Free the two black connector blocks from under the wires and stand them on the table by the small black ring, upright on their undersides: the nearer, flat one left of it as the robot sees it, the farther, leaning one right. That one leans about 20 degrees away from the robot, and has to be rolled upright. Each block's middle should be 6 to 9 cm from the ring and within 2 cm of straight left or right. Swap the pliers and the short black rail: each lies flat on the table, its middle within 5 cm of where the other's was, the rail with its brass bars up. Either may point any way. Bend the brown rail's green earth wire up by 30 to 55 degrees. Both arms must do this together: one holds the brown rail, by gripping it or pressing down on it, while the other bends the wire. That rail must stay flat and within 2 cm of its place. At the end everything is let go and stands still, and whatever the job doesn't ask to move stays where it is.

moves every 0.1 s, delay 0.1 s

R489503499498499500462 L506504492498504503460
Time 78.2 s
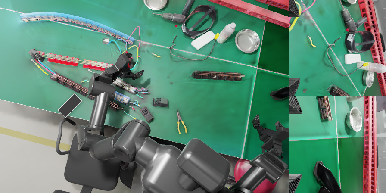C583 R670829262525560576595501469106e595787154 L491832339567560545558495419106e441776227

R478507498497497500462 L511509483495508506460
R468510497496495501467 L516512476493512508462
R465511496495495501482e499494481 L517514473492513509477
R464510496495495500500e501493480 L518515472492513509493
R464511495495495500500 L519515471492514509500
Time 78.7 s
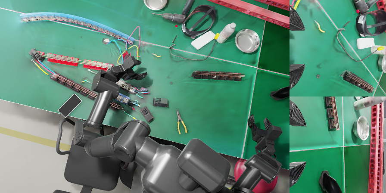C583 R658833260521564574597499474069e593785149 L498837329565571527545493411064e437773232

R463512496495495501500 L519514472492514509500
R464511496495495500500 L518512474493513509500
R464510496495495500500 L517511476493512508500
R463511496495495501500e501495488 L517511477493511508500
R464510496496495501500e503494488 L515510480494510507500
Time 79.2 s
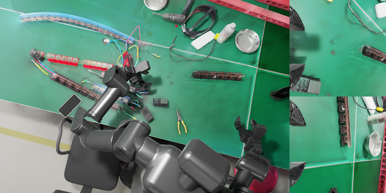C583 R641838258515571569598497482069e590784144 L506844316556583502526485405064e434770242

R464511495495494500500 L515509480495510506500
R463511495495494501500 L513509482495510506500
R463510496495495501500 L512509482495509506500
R464510496495495500500 L510509485495508506500
R463510497495495500500 L510508485495508506500
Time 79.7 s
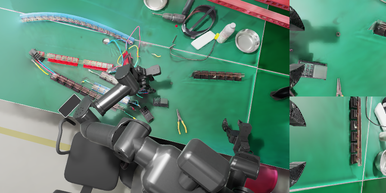C583 R623843256509576564600496491069e590782140 L513849306545588486512478403064e436769253

R463510496495495501500 L509507487495509506500
R463510496496495501500 L509507486495509506500
R464510496496495500500 L508507488496507506500
R463510496495495501500 L508507489496506505500
R463509497495495501500e502502504 L507506490497505504500
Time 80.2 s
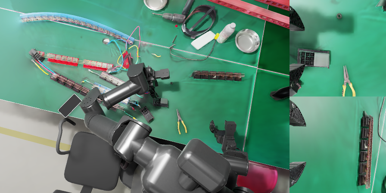C583 R606849253504582558600496499069e589782140 L517853298533590472501470405064e442769263

R464508498496495500500e501502505 L507506491498504503500
R465509497496494500500 L507506490498504502500
R466509497496495501500 L506506490498504503500
R469508498496496501500 L505505491497504503500
R471508498496496501500 L505504492497504503500
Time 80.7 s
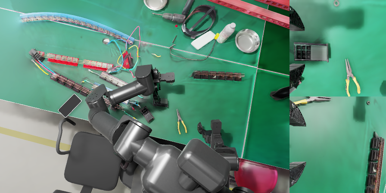C583 R589853252499586551600497508069e588784143 L521856293526590466495466406064e446770267

R473507498496496500500 L502503497499502502500
R475507497497496500500
R475507498497497501500
R478507497497497500500
R479505499497497500500
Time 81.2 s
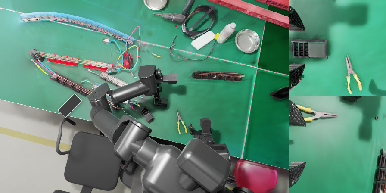C583 R577857250496589545599498514069e585785146 L522856292524590463494464407064e448771268

R481506498497497500500
R482505499498497501500
R482506498497497500500
R483506498497497500500
R483505500497497501500
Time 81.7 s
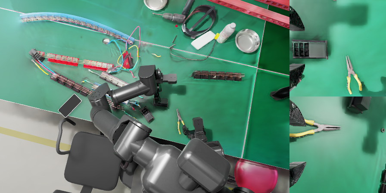C583 R568860249494591541598498519069e583787150 L521857292523590464494464407064e448771268

R486506499
R487504501
R490504499e502501503
R492504499499499500500e504501504
R497504501
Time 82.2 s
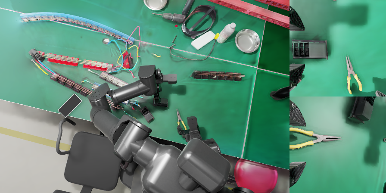C583 R561862249492592538598500521069e582787152 L521857292523590464494464407064e448771268

R494504501
R494503500499499500500
R494503500
R494503501499499500500
R495503501
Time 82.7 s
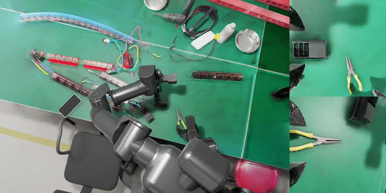C583 R559864249492593537597499523069e582788154 L521857292523590464494464407064e448771268

R498501501
Re504501502
hold
hold
hold
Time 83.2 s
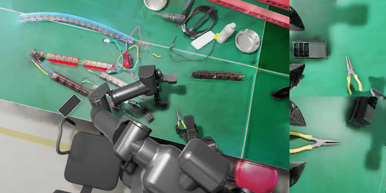C583 R559864249492593537597499523069e582788155 L521857292523590464494464407064e448771268

hold
hold
hold
hold
hold
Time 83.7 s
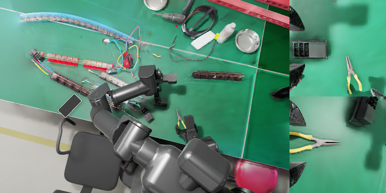C583 R558864249492593537597500523069e582788155 L521857292523590464494464407064e448771268

R498505499 L501504497
R497509497 L502508494500501500500
R496513498 L502512491
R496515499 L502513490500502500500
R497514502 L502513491
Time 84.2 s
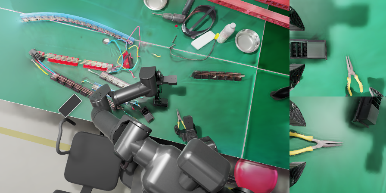C583 R557868249492593537597500523069e582788155 L522860290523590464493464407064e449772267

R498512504e505502508 L503512492
R499507504e507501507 L502508495
R502506504 L502507495
R500507504 L502507496
R499506503 L502507495
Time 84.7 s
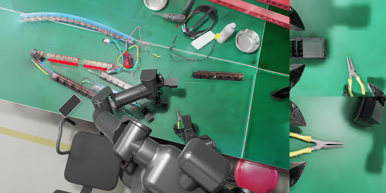C583 R557873250492593536597499523069e583788157 L523865288522590464493464407064e451774266

R498505503 L501506497
R498505504 L501506497
R499505504 L502506496
R499503503e507501506 L502504496
R499502503e508501506 L501503497
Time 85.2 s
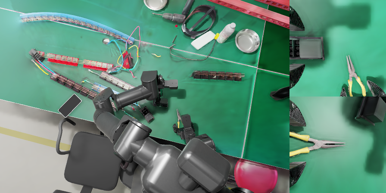C583 R556876251492593536597500523069e583789158 L524867286522590464493464407064e452775265

R502502503 L500503499
R500502502500500500460 L500503498500501499460
R499501501500500501460 L501502498500501499460
R499500502500500501460 L501501498500500500460
R499500501500500500460 L501500499500500500462
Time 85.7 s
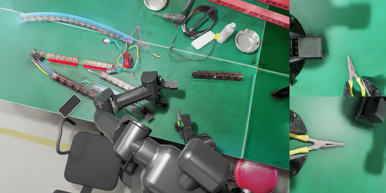C583 R556877251492593536597500523043e585789159 L524868286523590464492464407040e452776264

R501500502500500500460 L500500499500500500462
R501500502500500500460 L500501499500500500462
R500500501
R500499501
R501487509501495500490 L506488504502501500490
R502475516501490500490 L513475509504502499490
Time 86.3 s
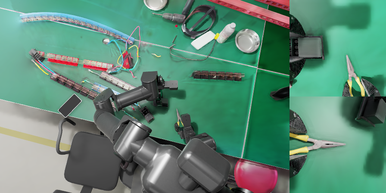C583 R556876251491593535597501524043e586789161 L524868286522591464492465407040e453776265

R503474525502487500490 L523475515506503498490
R503481527501486499490 L526484518508503498490
R504489526501485499490 L527491516507503498490
R504494526501485499490 L526495517507503498490
R505498523501486499490 L524498517507503499490
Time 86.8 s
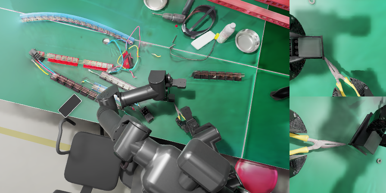C583 R556868262482593532589501547043e598788175 L535860293523594474487476404040e457776269

R504498523501487499490e527488534 L524498516506503499490
R505499521501488499490e525487532 L522498515506502499490
R506500522501487499490 L521498515506502498490
R504502518500488499490 L520498512505502498490
R504504517501490499490 L519498512505502499490
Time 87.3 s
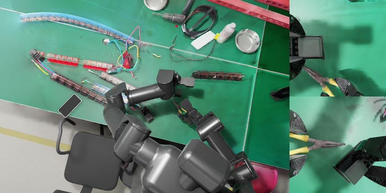C583 R558868273475593527574500567043e610782191 L547860302524596484483488402040e466777272

R502505516501491499490 L518499512505502499490
R502507513500492499490 L517500512504503499490
R501508511500492500490 L515501511504502499490
R502509510500492500490 L515502510505502499490
R502509508500495499490 L513504508504502499490
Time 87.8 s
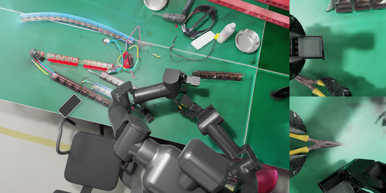C583 R558871279471593524564500576043e612778199 L554860307525596491480496402040e472778273

R501509507501497499490 L512506507503502499490
R498509503 L510507507503501499490
R499508501 L509508505503501499490
R498504501 L505505503
R498502500500499501514 L503504502
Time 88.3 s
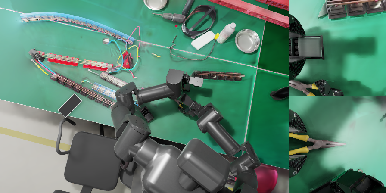C583 R559876281472593524561499579043e611777202 L559864310526597496478501402040e476779273

R498501500500499501514 L504504503
R499501500500500500512 L504505503501501500490
R500501499499500500505 L503503502
L502503501
L503504501
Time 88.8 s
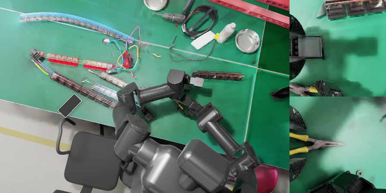C583 R559876281471593523561499579055e611777203 L560867311525597496478502403040e478779273

L502504501
L502503501500500499523
L501502501500500499523
L500501500499500500520
L500500499499500500508
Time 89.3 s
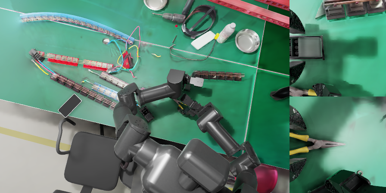C583 R559876281471593523561499579055e611777203 L560868311526597497478503403056e479780272

hold
hold
hold
R504485497501500500500 L497484500
R509471493501501501500 L493469501
R517468494504503502475 L485469500501505500500
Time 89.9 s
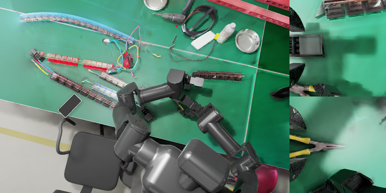C583 R559873279470593523561500579055e613777201 L560864310526597495477501403061e477779273

R522473493505504503475 L481475494501509500500
R524479488504504504481 L475487486500510500500
R526480488504504504493 L473495480500510500500
R526479489505504504500 L470500477500510501500
R526479490505505504500 L471500477499510501500
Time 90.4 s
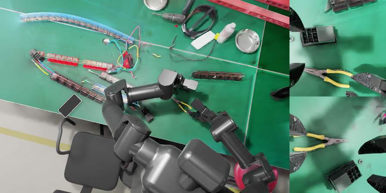C583 R570860274466589531566499575031e626773187 L549855305525597493463503407061e462774275

R526480489504505504500 L470499478499509500500
R526480489504504503500 L470499478500509500500
R526481489504504503500 L470499478500510501500
R525481490504504503500 L471499478499510501500
R524482490504504503500 L472499480500508500500
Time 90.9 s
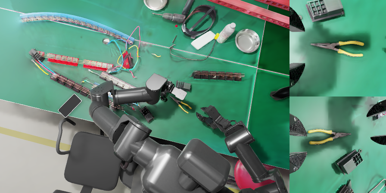C583 R582851268463584539571499570031e635767172 L534855294522597488447501415061e447767272

R523483491504504503500 L474500481500508500500
R521485491504504502500 L475500481499508500500
R521485492504503502500e505488476 L476499483500507500500
R518486492503503503500 L478499484500507501500
R519487492502503502500 L479499483499507501500
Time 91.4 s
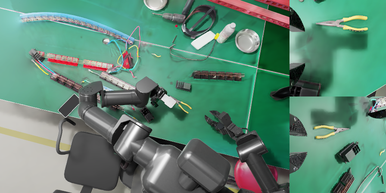C583 R592842264461579547575498566031e640760160 L522854285521597485436501423061e436758271

R517488493503502501500 L481499486500506500500
R516488494503502501500 L481499487500506500500
R515490493502503502500 L483500487499505500500
R515490494502503502500 L484500488500505500500
R515491494503502502500 L485500489500506500500
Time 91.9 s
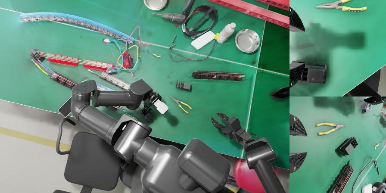C583 R600837260460576551578499563031e642753152 L513854278519597482429501430061e430749271

R514491495503502501500 L485500489500506501500
R514493494502503501500 L486501490500505501500
R513493495502503502500 L487501488499505500500
R513495495 L487502489500504500500
R514498496 L488502491500503500500
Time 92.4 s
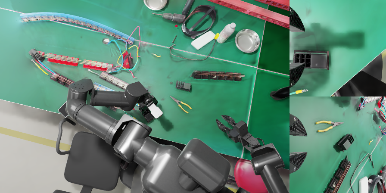C583 R605833258459572556580500560031e644747147 L506854274517597481423501437061e427743272

R510498498 L493502493
R507501499501501500500 L495503495
R506503500 L495503495500502500500
R507505499501502500500 L494504495
R506503500 L495503497
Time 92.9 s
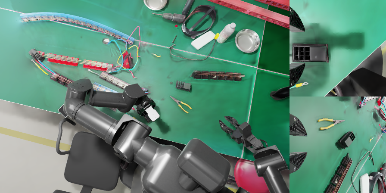C583 R609833257459571557581499559031e644746146 L503855271517597480420501439061e426741272

R504502500 L495504496500502501500
R502500500 L495504496
L496504496
L498502498
R502499501 L499501499
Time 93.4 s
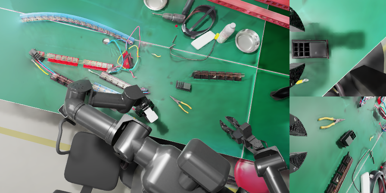C583 R610834257460571558582500558031e644746145 L501856269515597480419500441061e426741272

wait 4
L500505498
L500510496
L500513495
L500514495499499500500
L501514496
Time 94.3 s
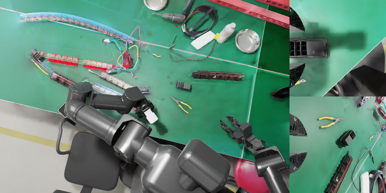C583 R610833257460571558582499558031e644746145 L502860268515597480419500441061e426744270

L501513497
L501507498
L501506499
L501507500
L501507499
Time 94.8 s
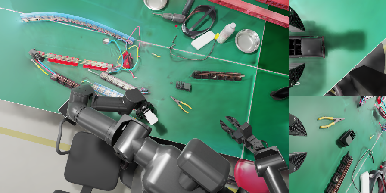C583 R610833257460571558582499558031e644746145 L502866266516597479420500440061e427749268

L501506500
L501506500
L500505500
L500504500
L501503500
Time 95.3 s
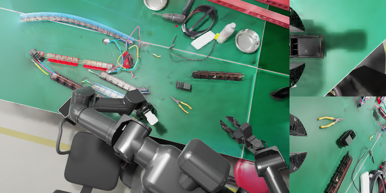C583 R610833257460571558582499558031e644746145 L502869265516597479420500440061e428751267

L501502500500500500460
L500501501500500500460
L500500501500500500460
L500500501500500500463
L500500501500500500463
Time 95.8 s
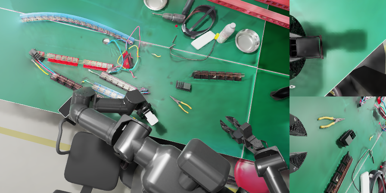C583 R610833257460571558582499558031e644746145 L503869265516596479420500440038e428752266

L500500501500500500463
L508498497
L516496492
L517482492
L510469495
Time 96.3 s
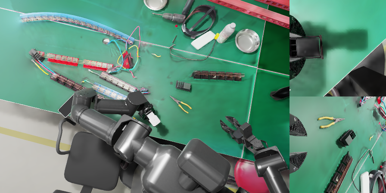C583 R610833257460571558582499558031e644746145 L506868263515597479420500440038e429753266

L504461508500497500490
L505458512500495500490
L507470523501494500490
L509483528501494500490
L509492534501493500490
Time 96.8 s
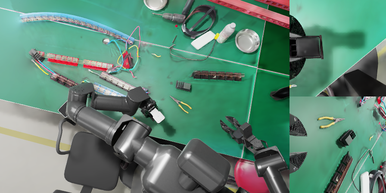C583 R610833257460571558582499558031e644746145 L510851270517596480425499434038e427747270

L511496537501493500490
L511498536501494500490
L511498535501494500490
L511498535500494500490
L512498535500494499490
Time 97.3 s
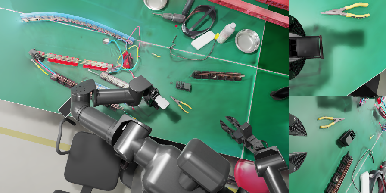C583 R610833257460571558582499558031e644746145 L514850285518597482432499427038e431751271

L511499535501495499490
L510500533501495500490
L509502530501495500490
L509503528501495500490
L508506525500495500490
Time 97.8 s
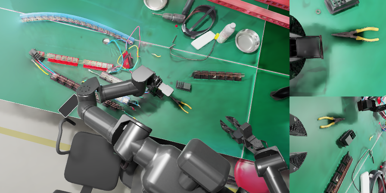C583 R610833257460571558582499558031e644746145 L519851301520597484439500421038e437757273

L508507523500495500490
L506510520500496500490
L505511518500497500490
L504512515500497500490
L504513514500497500490
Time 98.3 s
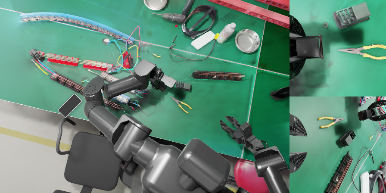C583 R610833257460571558582499558031e644746145 L522856311521597485445500417038e443763274

L504513512500497500490
L504512512501497500490
L503512511
L503512509500498500490
L503511509500497500490
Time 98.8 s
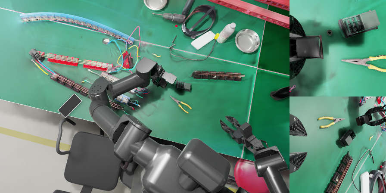C583 R610833257460571558582499558031e644746145 L523862317522597487449500414038e449767275

L503509508
L502505506
L501505504500499500490
L501506504
L501506503
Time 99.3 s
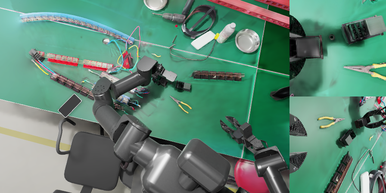C583 R610833257460571558582499558031e644746145 L524866320522597487451500413038e452769275

L501504503
L501504502
L501505502
L501504501
L501502501501500500524
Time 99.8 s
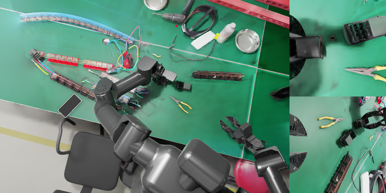C583 R610833257460571558582499558031e644746145 L524869320522597487451499413038e454770275

L501501501501500500524
L501501500500500500522
L500501500500500500509
hold
hold
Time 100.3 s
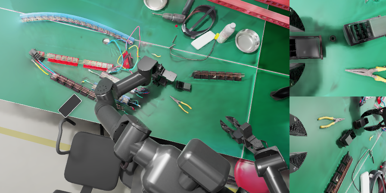C583 R610833257460571558582499558031e644746145 L525869321522597487451500413061e454769275

hold
L497485502
L493469504
L484468505501499501482
L479476502501498502482
L472488496500498503486
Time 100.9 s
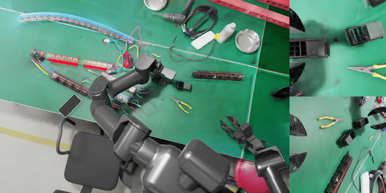C583 R610833257460571558582499558031e644746145 L521859322522597489452501412052e448765276

L467495495501498502495
L464499495501498503500
L463500495500499503500
L464499495501499502500
L464499494501499503500
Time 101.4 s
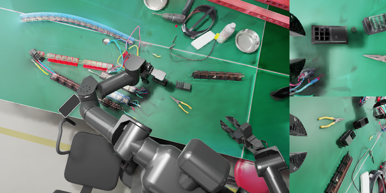C583 R610833257460571558582499558031e644746145 L504856321518598491454500411044e437757273

L466499493500499503500
L467499494500499502500
L469499495501499502500
L471500495
L473500494500499502500
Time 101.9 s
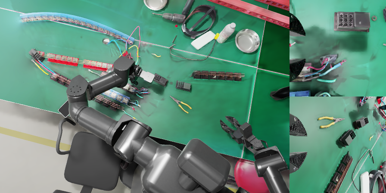C583 R610833257460571558582499558031e644746145 L487856318515599493456501410044e428745272

L473499496
L475499496500499502500
L476500496501499502500
L478500495
L479500495500500502500
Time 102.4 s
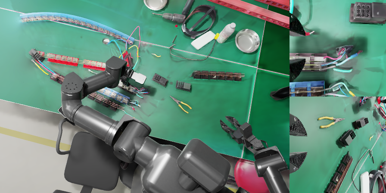C583 R610833257460571558582499558031e644746145 L476855317513599495458501409044e424735273

L479500496
L481500496500499502500
L481501497
L482502496500500503500
L482503497
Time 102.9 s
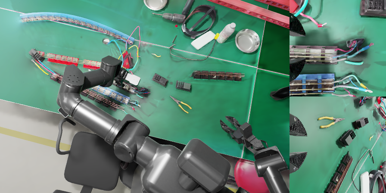C583 R610833257460571558582499558031e644746145 L467855316511599496458501409044e425724279

L484503496
L489502497
L491503498
L493504498
L492504499
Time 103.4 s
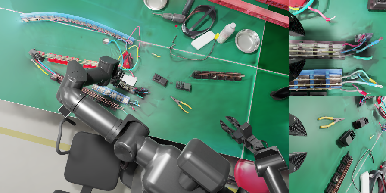C583 R610833257460571558582499558031e644746145 L462856315509600496458500409044e427720282

L494503499
L495504499501499501500
L495505498
L494505498
L495503499
